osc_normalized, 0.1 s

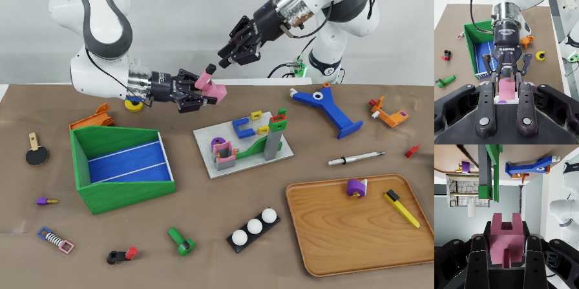R 401 -28 235, -6 96 -27, -100 -6 -1, 39. L 400 0 359, 4 -71 -70, -100 -6 -1, 32. Camera 1030 -45 896, -58 3 -82, 2 100 2

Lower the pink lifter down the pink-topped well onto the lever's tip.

[0.003, 0.002, -0.007, -0.001, 0.005, 0.002, 1.00, 0.001, -0.002, -0.002, 0.000, 0.000, 0.000, 0.27]
